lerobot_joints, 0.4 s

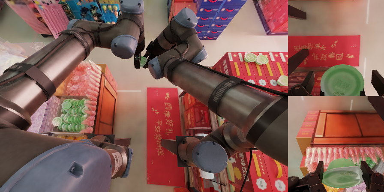R joints -59 -97 -117 -39 115 124, 470 6 430, -1 50 -87, -100 -1 0, 59. L joints -100 -95 -107 -68 90 -101, 470 42 439, 0 0 -100, 100 1 0, 88. Camera 74 -6 1017, 32 2 -95, 2 -100 -2
{"right_j1.pos": -58.7, "right_j2.pos": -97.1, "right_j3.pos": -117.3, "right_j4.pos": -39.1, "right_j5.pos": 115.3, "right_j6.pos": 123.8, "right_grip.pos": 68, "left_j1.pos": -100.0, "left_j2.pos": -95.2, "left_j3.pos": -107.3, "left_j4.pos": -67.6, "left_j5.pos": 90.4, "left_j6.pos": -101.2, "left_grip.pos": 100}

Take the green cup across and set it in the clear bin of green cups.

{"right_j1.pos": -58.7, "right_j2.pos": -97.1, "right_j3.pos": -117.3, "right_j4.pos": -39.1, "right_j5.pos": 115.3, "right_j6.pos": 123.8, "right_grip.pos": 52, "left_j1.pos": -99.9, "left_j2.pos": -95.4, "left_j3.pos": -108.1, "left_j4.pos": -66.6, "left_j5.pos": 90.4, "left_j6.pos": -101.2, "left_grip.pos": 54}
